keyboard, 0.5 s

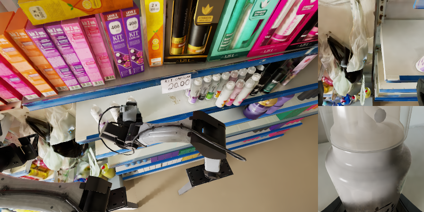R -122 620 378, -2 31 95, 100 3 1, 44. L -426 453 169, -21 56 80, 96 -1 26, 98. Camera 707, 0 84 54, 100 0 0

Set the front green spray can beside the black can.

R> x44
